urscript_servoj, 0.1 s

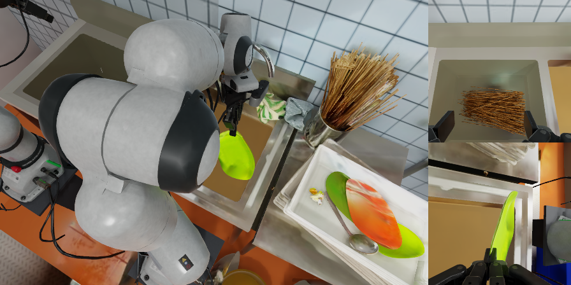R joints -23 -4 30 -135 -9 105 95, 366 -305 450, -42 -25 -88, -90 -4 44, 3. L joints 4 -63 8 -160 3 124 8, 348 360 651, 48 -2 -88, -1 -100 2, 90. Camera -29 -447 1208, 39 21 -90, 47 -88 0
servoj([-0.3948, -0.0699, 0.5217, -2.3499, -0.1561, 1.8286, 1.6555]) # right
rq_move(246) # right
servoj([0.0613, -1.1067, 0.1401, -2.7945, 0.0464, 2.1698, 0.1320]) # left
rq_move(0) # left

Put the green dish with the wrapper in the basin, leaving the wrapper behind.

servoj([-0.3639, 0.0731, 0.5507, -2.3094, -0.2239, 1.8686, 1.6944]) # right
rq_move(254) # right
